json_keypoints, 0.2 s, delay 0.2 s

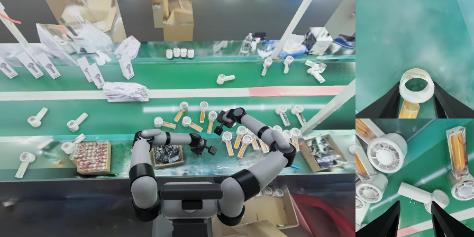R 483 -260 139, 20 -16 -97, 60 80 -1, 39. L 345 -100 18, -7 -12 -99, -88 47 1, 39. Camera -100 47 1196, 51 -1 -86, -1 -100 1
{"right": {"points": [459.5, -241.3, 255.3, 465.8, -283.9, 139.5, 500.8, -237.0, 139.0]}, "left": {"points": [353.9, -86.1, 136.8, 319.4, -86.4, 18.2, 371.2, -114.1, 17.8]}}

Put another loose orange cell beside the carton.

{"right": {"points": [459.5, -241.4, 255.3, 465.3, -284.7, 139.5, 501.3, -236.3, 139.0]}, "left": {"points": [352.8, -87.9, 136.1, 311.4, -84.2, 17.5, 376.7, -119.7, 16.9]}}
